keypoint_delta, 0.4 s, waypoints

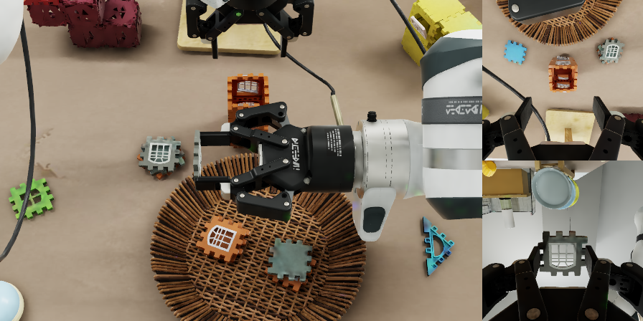R -42 681 398, -100 1 -1, 1 0 -100, 54. L 9 686 558, 0 100 3, -100 0 -2, 79. Camera 867, 0 86 51, 100 0 0

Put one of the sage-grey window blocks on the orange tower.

R500500500500500460500500540 L481436456539500494460500493
